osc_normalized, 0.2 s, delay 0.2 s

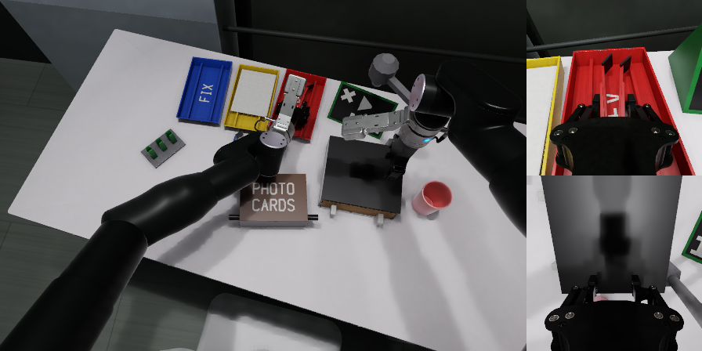R 528 -208 122, 0 0 -100, 100 5 0, 39. L 696 31 20, 87 -11 -48, -12 -99 0, 32. Camera 151 -11 855, 36 9 -93, 24 -97 0

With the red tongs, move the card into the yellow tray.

[0.000, 0.000, 0.000, 0.000, 0.000, 0.000, -0.19, 0.002, 0.000, 0.014, -0.002, -0.004, -0.001, -0.01]
